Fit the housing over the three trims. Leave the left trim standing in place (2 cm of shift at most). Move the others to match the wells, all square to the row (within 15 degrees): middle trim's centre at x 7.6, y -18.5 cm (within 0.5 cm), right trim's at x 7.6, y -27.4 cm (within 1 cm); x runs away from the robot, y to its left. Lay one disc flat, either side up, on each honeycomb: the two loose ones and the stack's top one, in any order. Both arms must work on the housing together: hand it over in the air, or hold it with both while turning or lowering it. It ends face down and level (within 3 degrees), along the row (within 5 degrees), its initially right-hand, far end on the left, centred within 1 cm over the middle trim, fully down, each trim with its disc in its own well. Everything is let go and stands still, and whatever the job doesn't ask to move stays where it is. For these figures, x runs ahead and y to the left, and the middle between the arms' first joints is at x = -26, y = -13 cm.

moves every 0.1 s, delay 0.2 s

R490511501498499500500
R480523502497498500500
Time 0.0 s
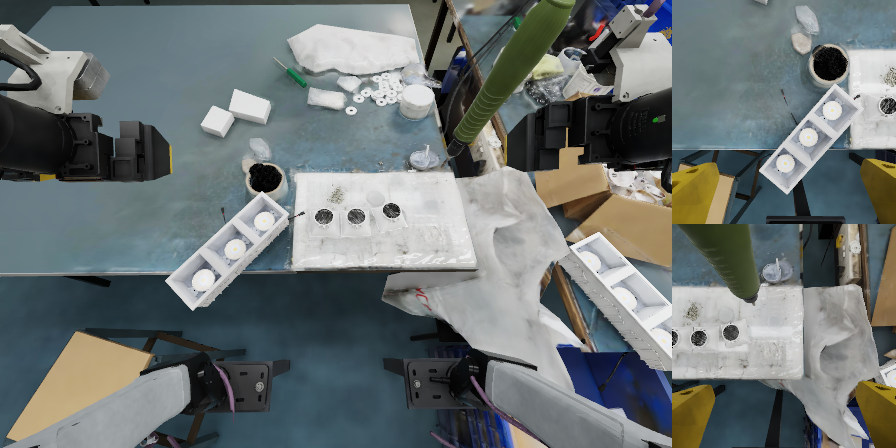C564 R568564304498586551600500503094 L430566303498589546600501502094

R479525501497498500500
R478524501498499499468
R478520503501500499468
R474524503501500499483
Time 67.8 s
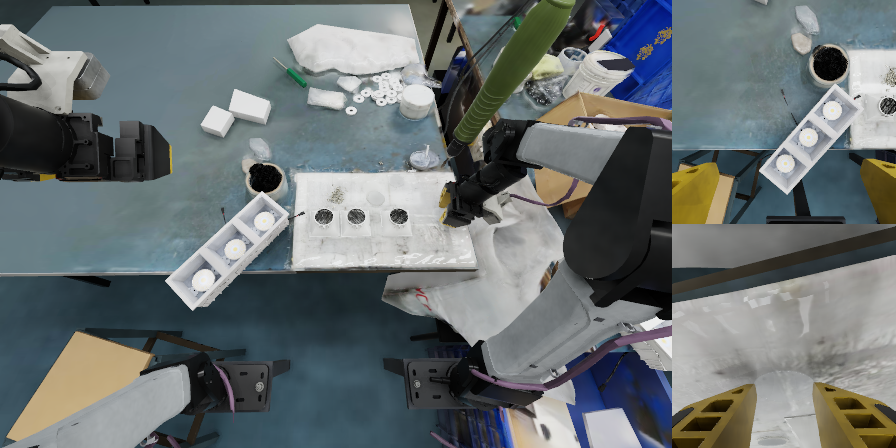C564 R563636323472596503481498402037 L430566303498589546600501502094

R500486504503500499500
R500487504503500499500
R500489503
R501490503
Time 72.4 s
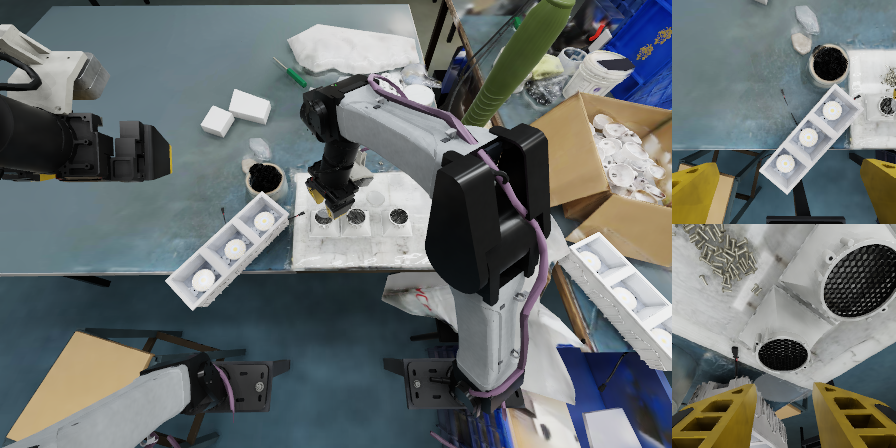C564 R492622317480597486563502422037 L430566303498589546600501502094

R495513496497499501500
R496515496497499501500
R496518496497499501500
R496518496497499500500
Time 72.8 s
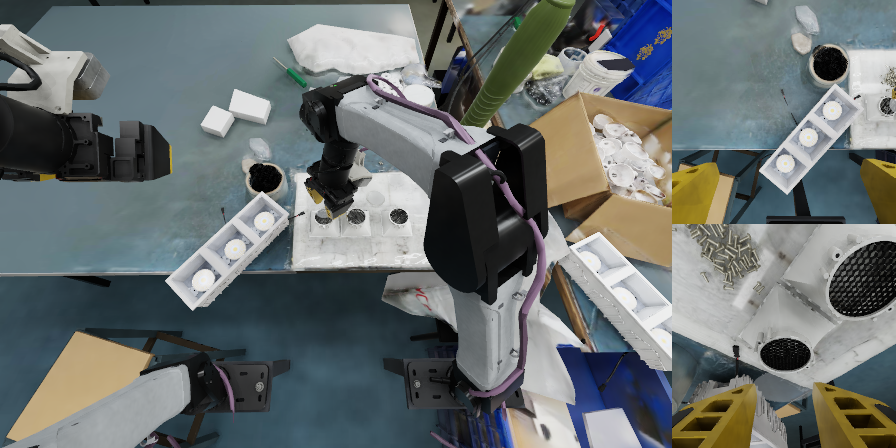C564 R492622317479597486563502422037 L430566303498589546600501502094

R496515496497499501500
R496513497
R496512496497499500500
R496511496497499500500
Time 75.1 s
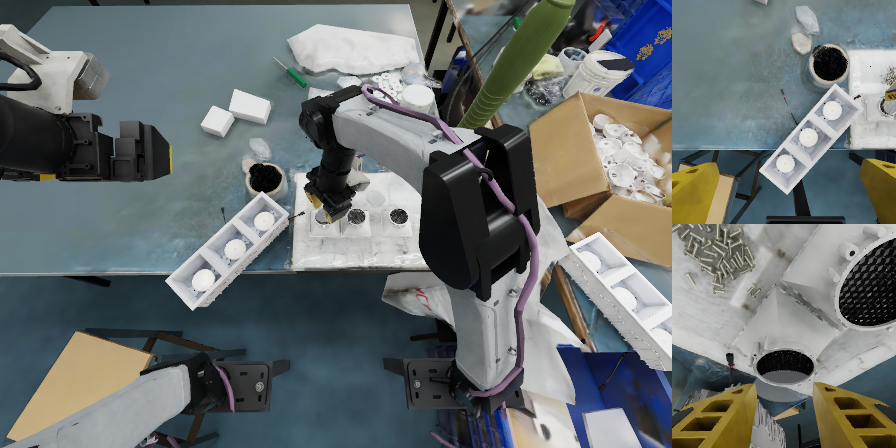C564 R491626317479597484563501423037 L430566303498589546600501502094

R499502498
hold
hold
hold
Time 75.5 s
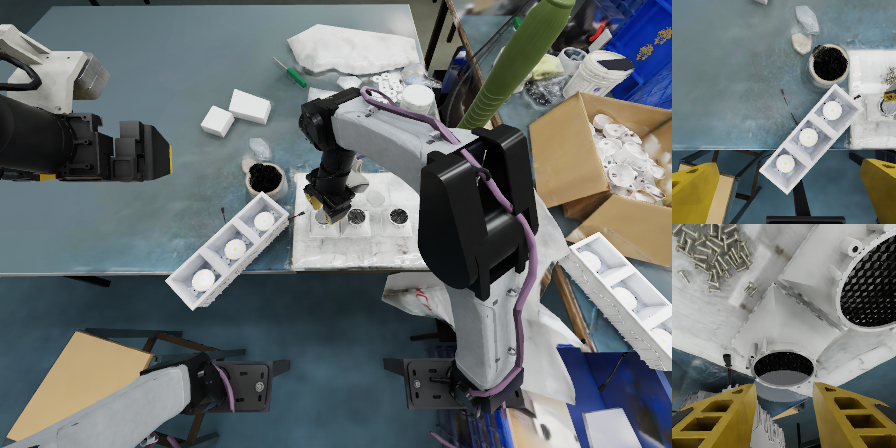C564 R491627316479596483564500423037 L430566303498589546600501502094

hold
R502503502
R504506504
R504506503
R504504503
R503501503500501500514
R502500503501501500511
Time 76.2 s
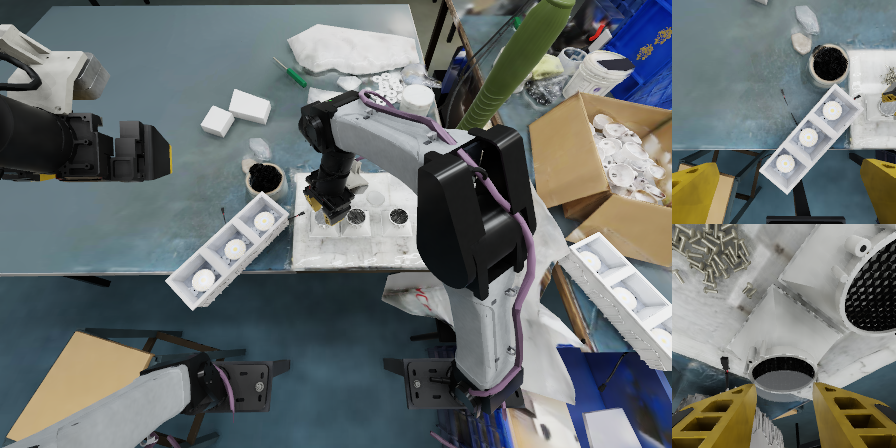C564 R491628316480596482564500423037 L430566303498589546600501502094

R502500503501501500507
R502500503
R503499503
R503499503
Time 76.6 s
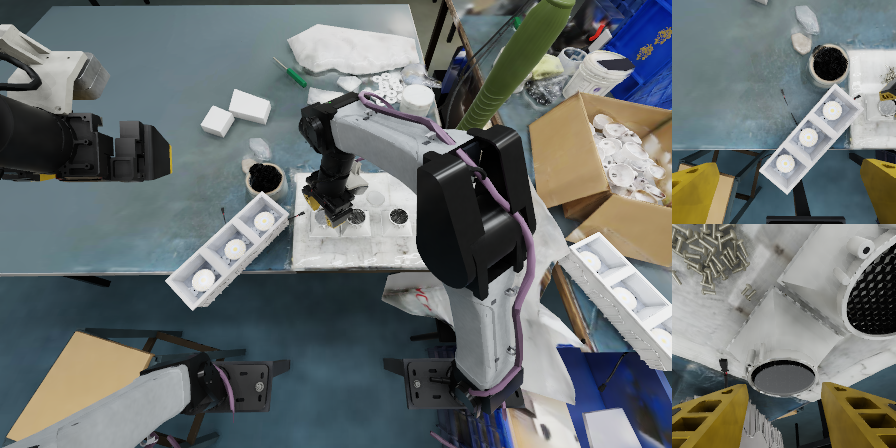C564 R491629316479596483564500423048 L430566303498589546600501502094

R504484502501500500500
R505470502502498500500
R510469502505492498500
R513471504508485497500
R518477502510480496500
R519478502512478496500
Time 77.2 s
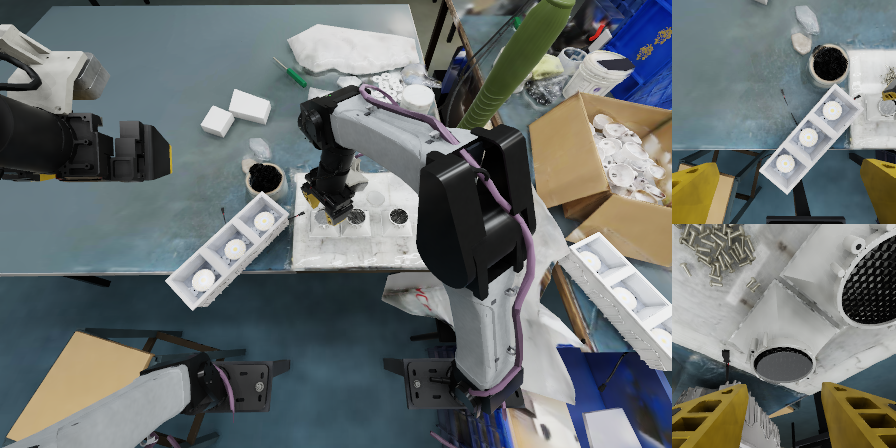C564 R491626316481596482569500428048 L430566303498589546600501502094

R520477503514477496514
R522477503515476496514
R521478505516476496507
R520480507517476496500
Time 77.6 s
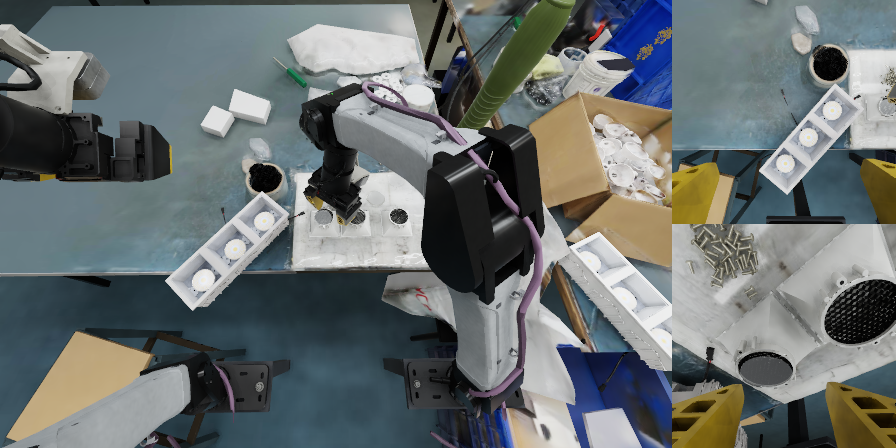C564 R497625315488598485583501444062 L430566303498589546600501502094

R519480509517476497500
R518480510517475497500
R518480512517476497500
R520480513518476497500
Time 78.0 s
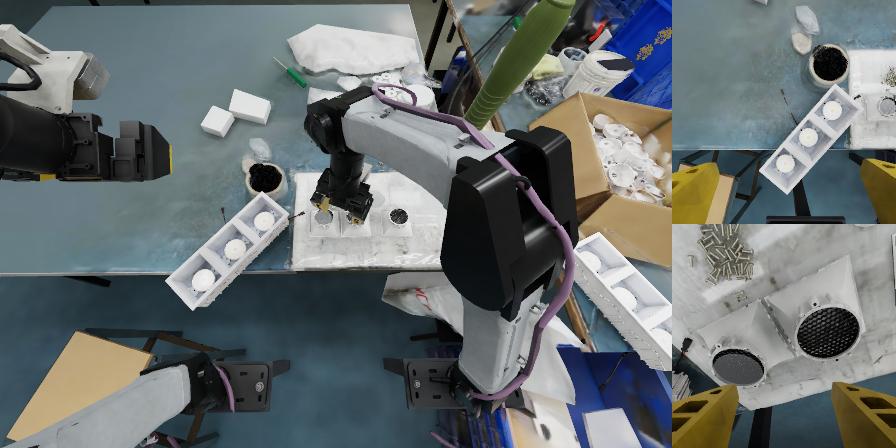C564 R502624314494599491593502462062 L430566303498589546600501502094

R520481512518477497500
R519481512518476497500
R514488513516481498500
R510494515514487499500
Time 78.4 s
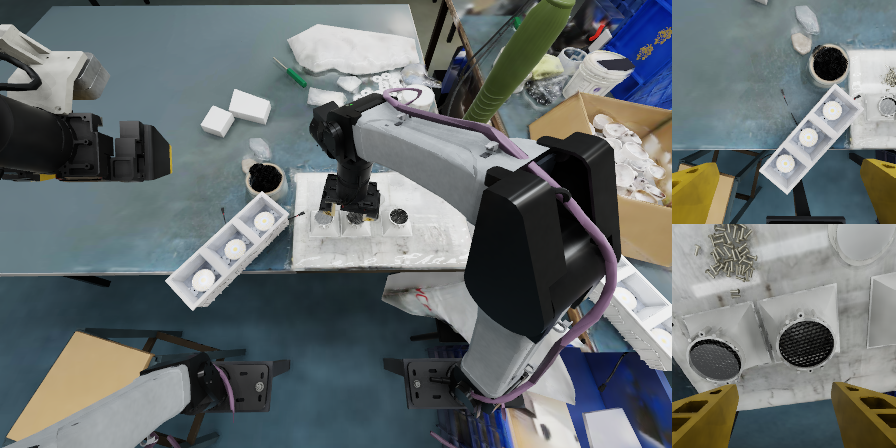C564 R507623313498600500599502486062 L430566303498589546600501502094

R507499515511492500500
R505498514510495500500
R504495514509498501500
R503494513509500501500
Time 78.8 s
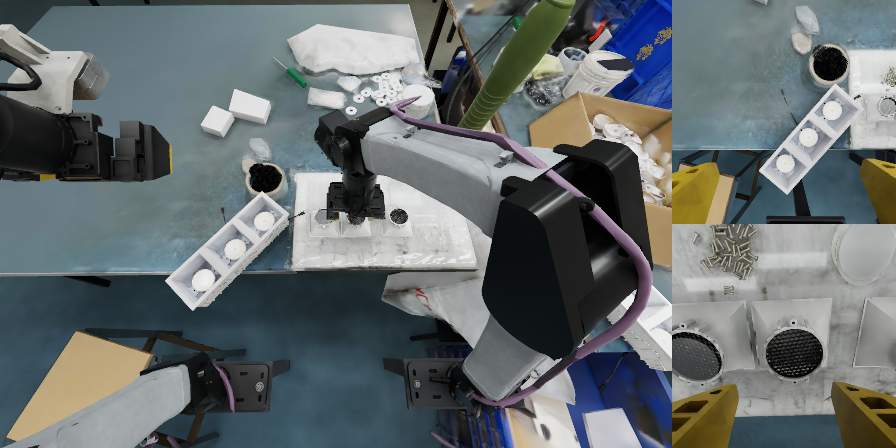C564 R510627313500600505600500501062 L430566303498589546600501502094

R503494512508501501500
R503495511507501501500
R503495511507501501500
R503494511507501501500
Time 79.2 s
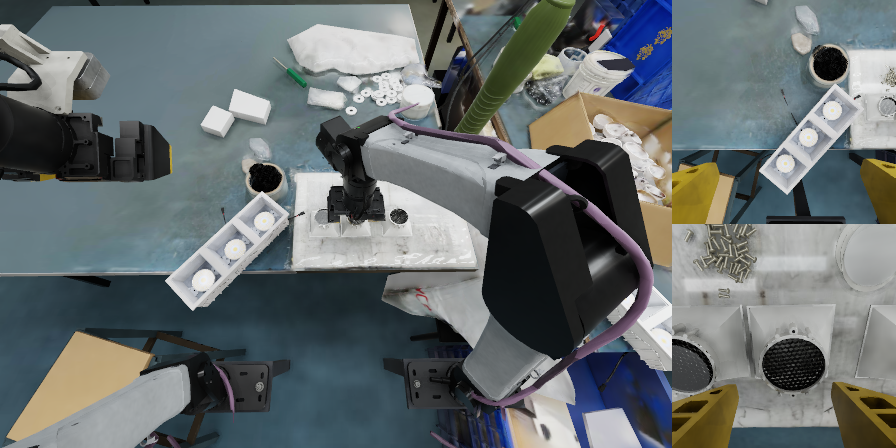C564 R510629313500600507600500503062 L430566303498589546600501502094

R503492510506501501500
R503490510506501500500
R504489510506501500500
R504489510506501500500
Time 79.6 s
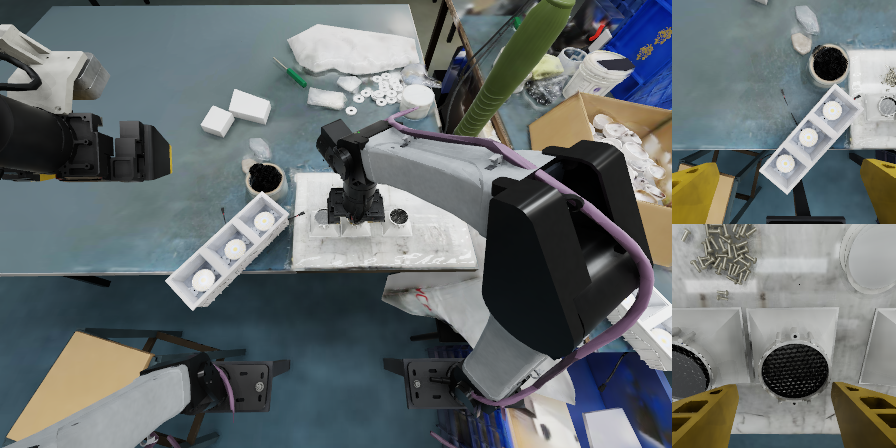C564 R510630314499600508600501503062 L430566303498589546600501502094

R504489510505501500500
R504489509505502500500
R504489509505502500500
R504489509505502500500
R504489509505502500500
R504489509505502500500
R504489509505502500500
R503489508505502501500
R501490507505501501500
R499490506504501502500
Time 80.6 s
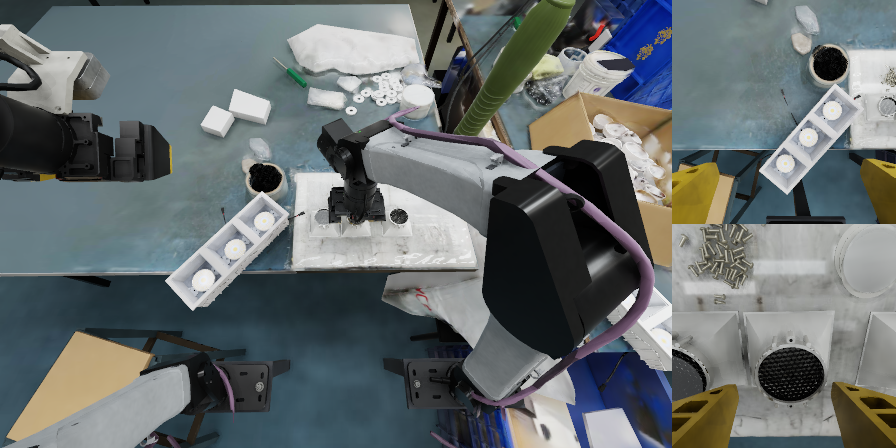C564 R510630314500600509600500503062 L430566303498589546600501502094

R499492504503500501500
R499493503
R499493503
R498493503
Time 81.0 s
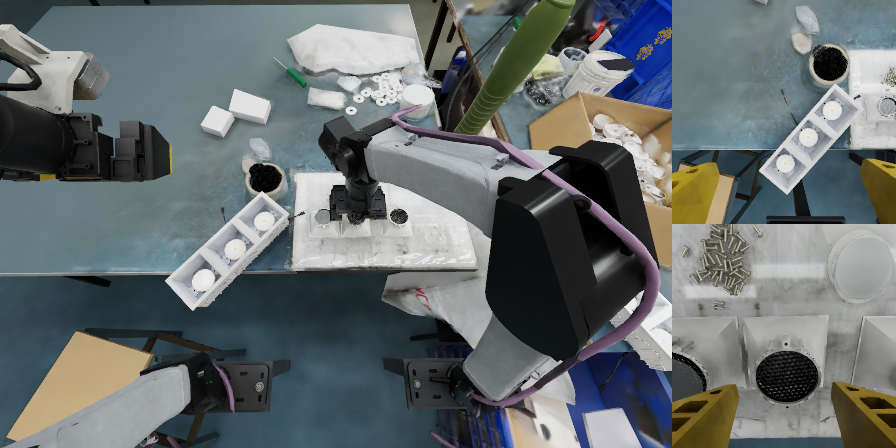C564 R511629315500599511600500502062 L430566303498589546600501502094

R498493503
R498493503
R498493503
R498493503
R498494503
R498495503
R499497502
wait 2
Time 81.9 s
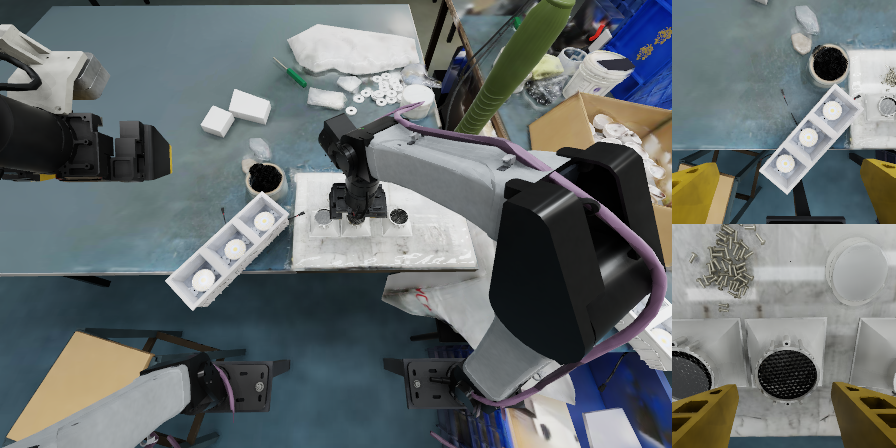C564 R511628316500599512600500502062 L430566303498589546600501502094

hold
R500503502
R501507502
R502510502500501501500
R502512502
R503513499
R503516497
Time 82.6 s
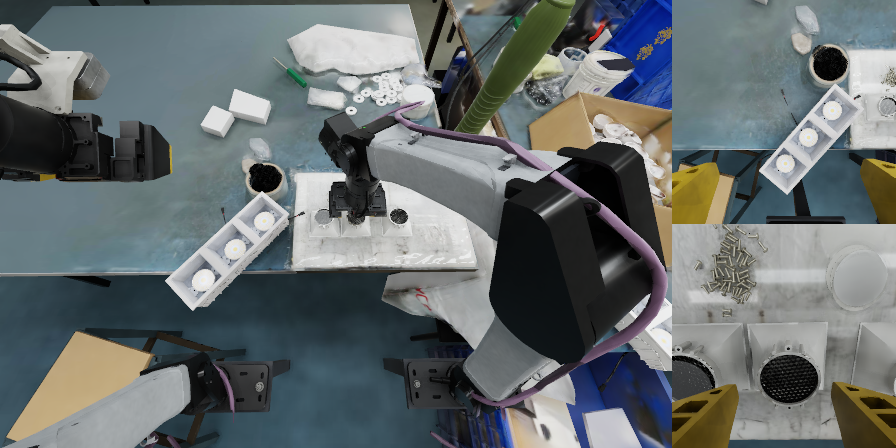C564 R510628317499599514600501502062 L430566303498589546600501502094

R503519495
R503519495
R502517495
R502515495
